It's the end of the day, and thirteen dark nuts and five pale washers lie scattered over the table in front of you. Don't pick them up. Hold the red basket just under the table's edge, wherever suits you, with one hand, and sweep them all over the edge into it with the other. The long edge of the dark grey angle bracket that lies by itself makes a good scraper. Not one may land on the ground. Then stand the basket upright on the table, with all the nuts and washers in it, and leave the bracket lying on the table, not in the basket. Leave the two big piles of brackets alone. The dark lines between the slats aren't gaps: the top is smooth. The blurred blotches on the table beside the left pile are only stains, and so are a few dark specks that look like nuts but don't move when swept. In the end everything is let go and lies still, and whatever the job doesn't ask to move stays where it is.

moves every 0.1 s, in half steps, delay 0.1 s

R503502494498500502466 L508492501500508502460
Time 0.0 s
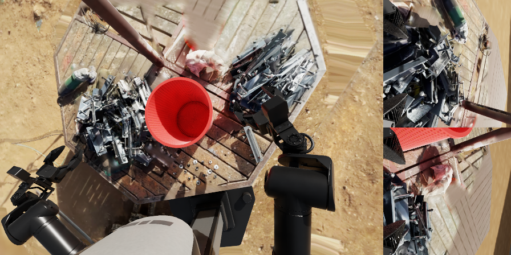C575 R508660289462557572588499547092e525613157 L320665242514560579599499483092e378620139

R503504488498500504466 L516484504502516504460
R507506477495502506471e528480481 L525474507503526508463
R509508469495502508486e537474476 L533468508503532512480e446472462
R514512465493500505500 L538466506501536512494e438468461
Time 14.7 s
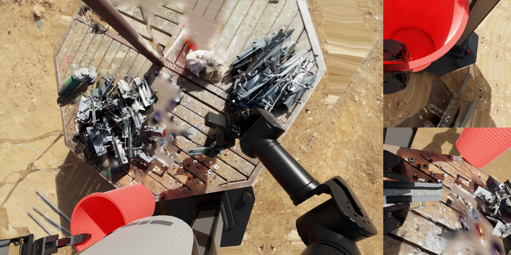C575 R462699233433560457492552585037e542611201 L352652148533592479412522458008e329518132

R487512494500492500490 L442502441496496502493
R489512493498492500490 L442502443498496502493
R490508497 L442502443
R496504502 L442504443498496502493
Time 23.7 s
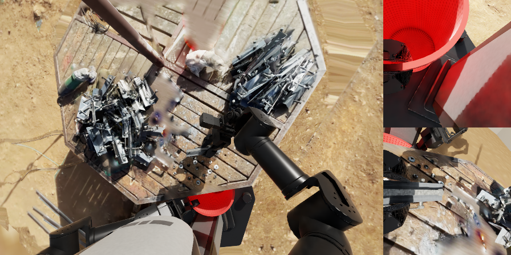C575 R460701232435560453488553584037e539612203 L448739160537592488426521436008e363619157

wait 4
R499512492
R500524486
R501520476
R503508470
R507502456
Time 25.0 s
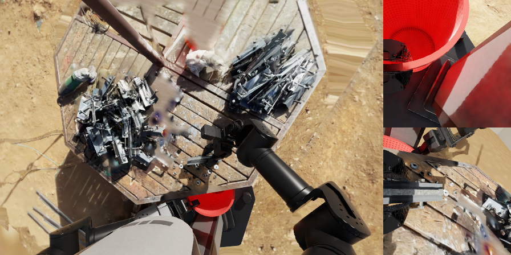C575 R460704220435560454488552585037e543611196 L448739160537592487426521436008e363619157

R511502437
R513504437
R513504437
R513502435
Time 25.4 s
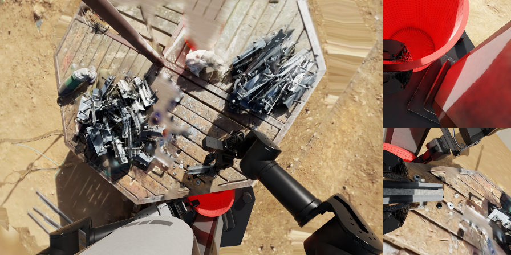C575 R462704209434560454488552585037e547609189 L448739160537592487426521436008e363619157

R513502435
R513502437
R511502437
R511502435
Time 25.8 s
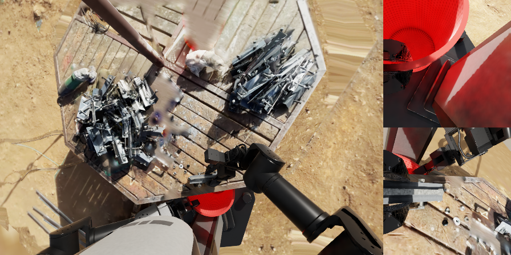C575 R463704198434560454488552585037e551606183 L448739160537592487426521436008e363619157

R511502435
R513500435
R513500435
R511500435
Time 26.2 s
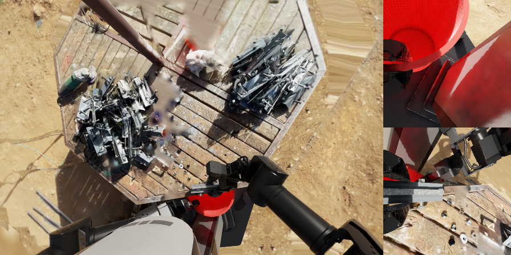C575 R465704188435560454488552585037e554603178 L448739160537592487426521436008e363619157

R511502435
R509474457
R506448479
R480458520e504496496 L494500499
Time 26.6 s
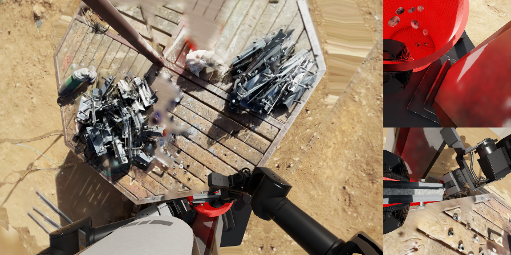C575 R467699179435560453488553584038e555601175 L448739160537592487426521436008e363618157

R457482548502498502490e477526510 L490500499
R452496551 L488500497
R452496555502496502490 L482500496
R454498551 L474500495
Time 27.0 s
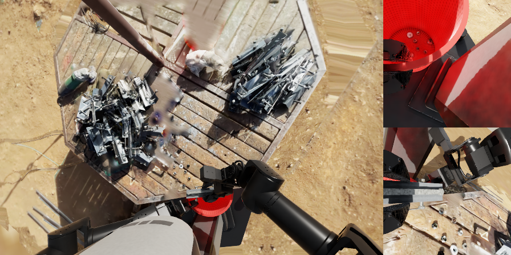C575 R459697188436560452487553584037e552604178 L445739159537592488426521436008e361618156

R454498551502496500490 L472500495
R454498553 L474500495
R452498553502496500490 L474498495
R454496551 L474500495
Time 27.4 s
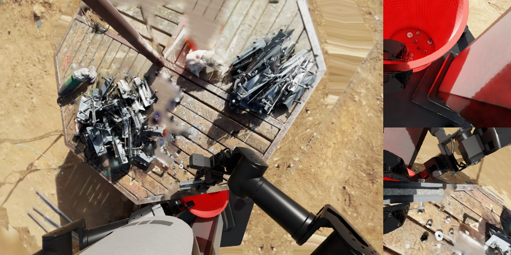C575 R450697199437560451485553584037e545611185 L440739158537592487426521436008e358616156

R456498551500496500490 L472500495
R454498553 L472500495
R454498553502498502490 L474500497
R454498553502496502490 L470500497
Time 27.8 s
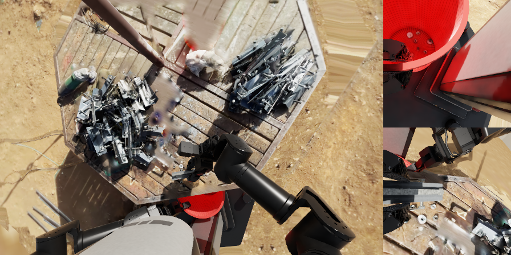C575 R441697209438560450483553583037e536615193 L434739156536592487426520436008e354614155

R454500551 L466498496
R466498538 L474500497
R477504530 L472500497500500502492
R481512522500498498490 L470500495
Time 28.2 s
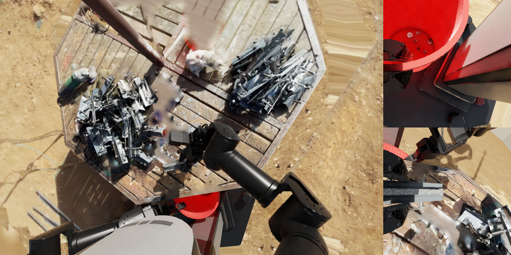C575 R434697216439560449482553583037e528618200 L429739155536592487426520436008e351612154

R472520531 L461500492
R468526537 L456500493
R484532516 L474500497
R498530496 L492500501
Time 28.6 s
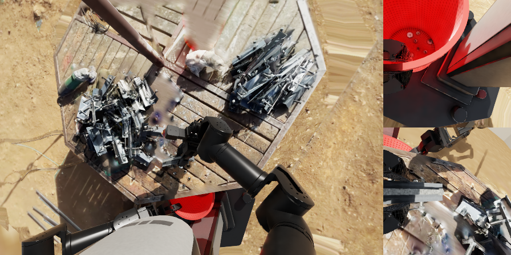C575 R429702222439560449481552583037e522619204 L421739153535593487426520436008e348610154

R506520479 L504500504
R505508470 L504500504
R509502455 L504500504
R514502443 L502500504
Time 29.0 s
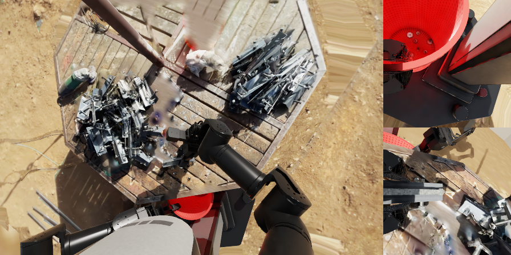C575 R430704218439560449481552584037e523619201 L421739153536593487426520436008e347609154

R517502437 L502500504
R515502437
R515502437
R515502435
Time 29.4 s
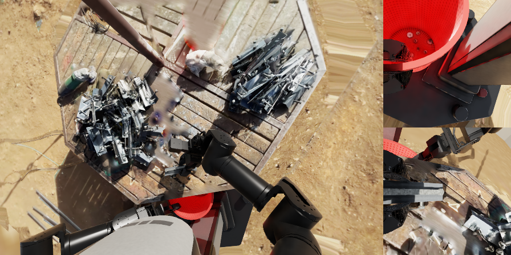C575 R432704207439560449481551584037e528619194 L421739153536592487426520436008e347609154

R517502434
R517502434
R517502435
R517502435
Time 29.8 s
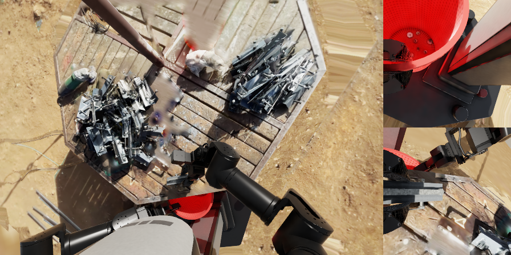C575 R435704196439561449481551584037e532617188 L422739154536592487426520436008e347609154

R517502434
R516502431
R518502432
R518500432
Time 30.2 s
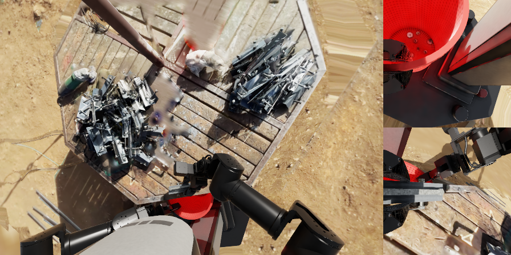C575 R437704185439561449482551584037e536615181 L422739154536592487426520436008e347609154

R518500432
R515500435
R511500455
R507486473
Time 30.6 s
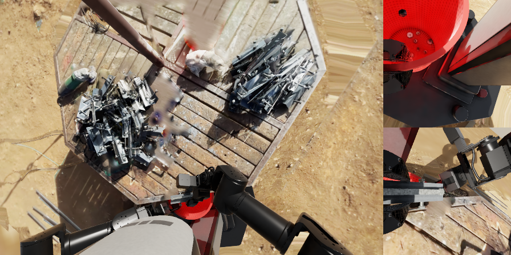C575 R440704175439560449481552583037e540613176 L422739154536592487426520436008e347609154

R504472486
R499468492
R499478494
R500482496
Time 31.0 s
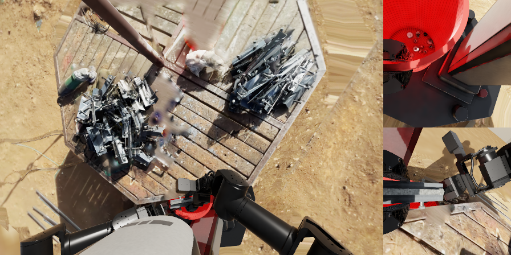C575 R440699173439560448481552583037e542612175 L421739154536592487426520436008e347609154

R500484498
R500484498
R500484496
R500484496e501496488
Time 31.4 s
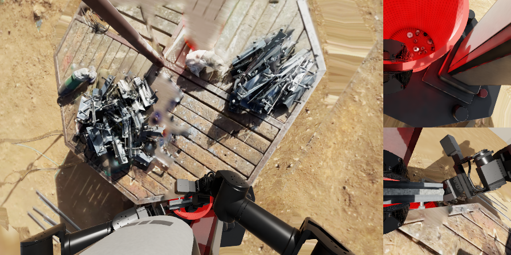C575 R440697174439561449481552583037e543611174 L421739154536592487426520436008e347609154

R500484496e501496488
R498486496
R498490496
R500496498
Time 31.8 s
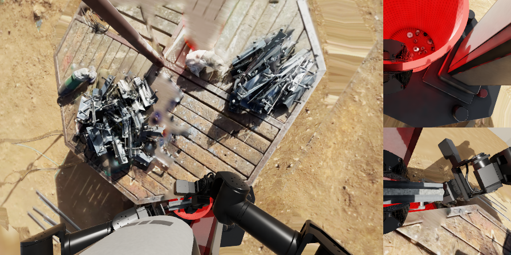C575 R440695173439560449481552583037e543610173 L422739154536592487426520436008e347609154

hold
hold
R508500515 L479500494
R517502530498502500490 L457500489
R523504551498504500490 L431502484
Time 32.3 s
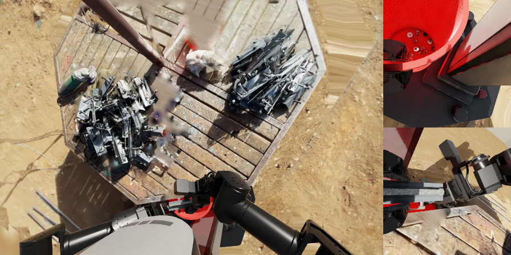C575 R441694176439560448481553583037e544610174 L419739153537592488426521436008e345608153

R526506559498504500490 L419502483
R525506561498504500490 L420502481
R528506559498504498490 L418502481
R528506559498504498490 L420502481
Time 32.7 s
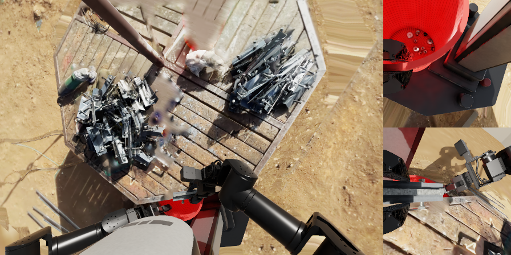C575 R446695186438559448484555582037e545610179 L405739150537592488426521436008e340603153

R526506559498504500490 L420502481
R525506561498504500490 L418502481
R527506561498504500490 L418502481
R527504561498504500490 L417502483
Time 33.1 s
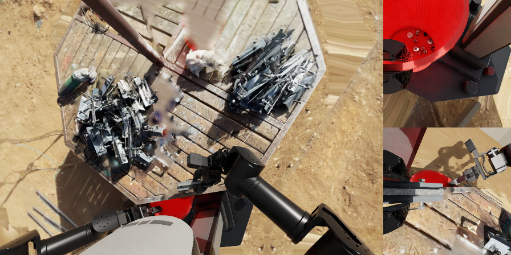C575 R451696198437558448486557581037e545611184 L391739147537592488426521436008e336598152

R528506559498504498490 L417502483
R525506561498504498490 L417502483e487482487
R525504561498504500490 L418502481e489484487
R524504559 L418502481
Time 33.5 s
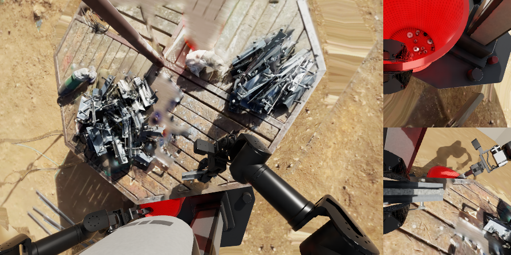C575 R456697209436557449488559580037e544611189 L377739144537592488426521436008e333595151

R524504555498504500490 L418502479
R523504551 L418502479
R518510540500504498490 L418502475
R513512530 L419502467
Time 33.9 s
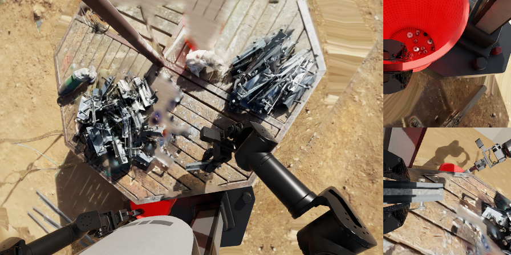C575 R461698218435557450490559580037e543611194 L363739140537592488427521436008e332594151

R510514523 L422500463
R506514517 L426500456500504504492
R503514510 L431500448500506504492
R501512506 L438500443498508502492
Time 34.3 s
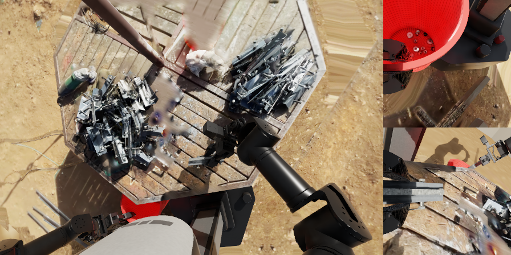C575 R462701221435557450491559580037e542612197 L349739133536592488425521437008e333594150

R501512506 L438500439498508502492
R503512506 L438502441498506502492
R502510504 L444500442498506502492
R502506504 L460500459498506502492
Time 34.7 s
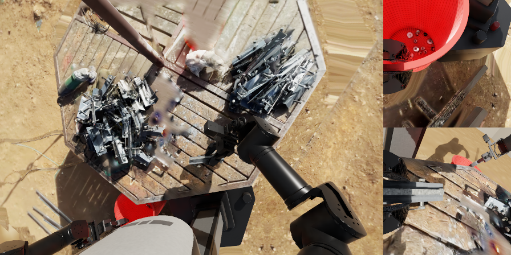C575 R463703222435557450491559580037e540613198 L339739123536592486423521440008e335598149

L468500466
L469500470500504502492
L468500466498504504492
L473498471498504502492
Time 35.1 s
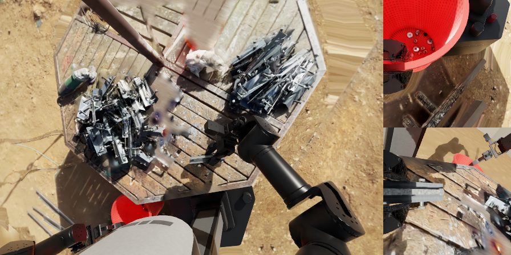C575 R463703223435557450491559580037e540613198 L333739118535592485421521442008e339601148

L478498477
L482498478
L482500480
L484498482498504502492
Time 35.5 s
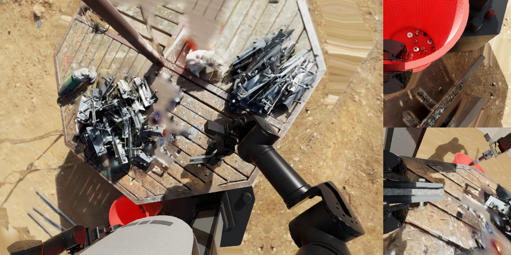C575 R463703223435557450491559580037e540613198 L331739116536592485421521443008e343605148

L484500484e517512496
L484498484
L486500484e523516494
L491498487
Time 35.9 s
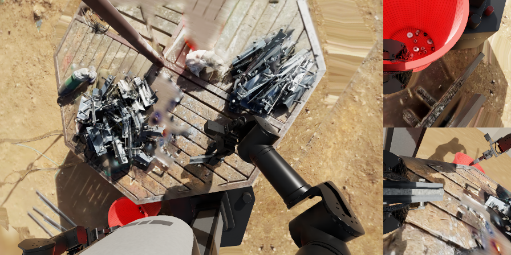C575 R463703223435557450491559580037e540613198 L329739114535592484420521444008e348609147

L491498491
L492498495
L494498495
L494498495
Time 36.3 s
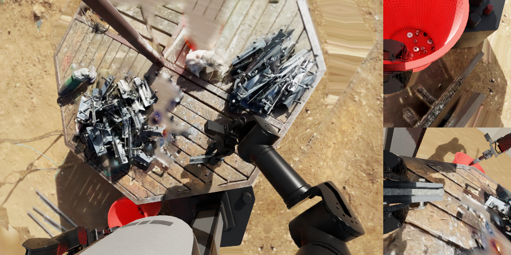C575 R463703223435557450490559580037e540613198 L329739113535592484420520444008e350610147

L494498495e492494499
L494498495
L492498497
L490498499
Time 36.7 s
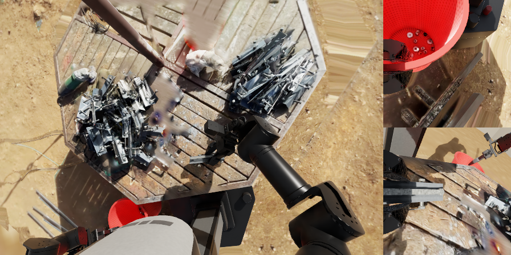C575 R463703223435557450490559580037e540613198 L329739113535592484420520444008e349610147

L492500499
L494500499
L494500497e492494499
L492498497
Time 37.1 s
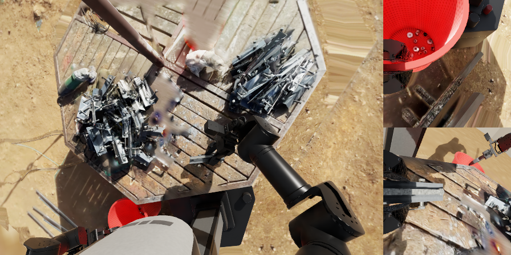C575 R463703223435557450490559580037e540613198 L329739113535592484420520443008e350610147

L492498495
L490498497
L492498499
L494498499
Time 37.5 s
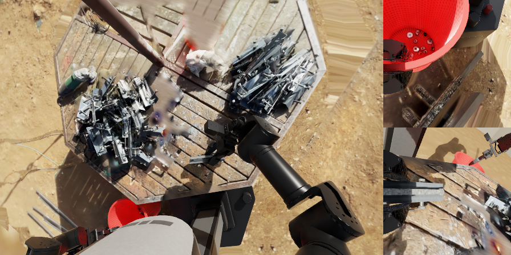C575 R463703223435557450490559580037e540613198 L329739113535592484420520444008e350610147

L494500499
L494500499
L494500499e492494499
L492498499e492494499
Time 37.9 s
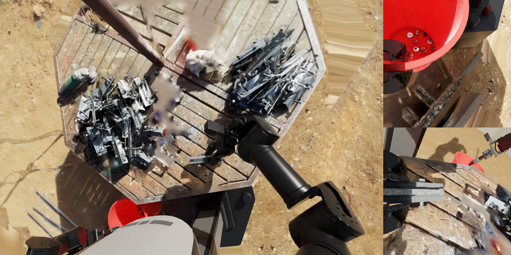C575 R463703223435557450490559580037e540613198 L329739113535592484420520444008e350610147

L492498499e492494499
L492498499
L492498495
L494500497
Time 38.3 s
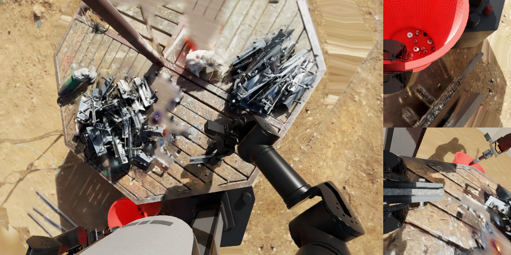C575 R463703223435557450490559580037e540613198 L328739113534592484420520444008e349609147

hold
hold
L496498498
L496498498
hold
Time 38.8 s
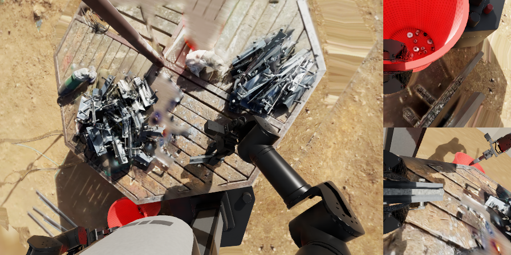C575 R463703223435557450490559580037e540613198 L328739113534592484420520444008e348609147

hold
R500502500498500500518 L494486495
R500502500498500500518 L498478500
R500504500500500500516 L496460504500504502492e384398515
R502502500500500500507 L500436520e386380512
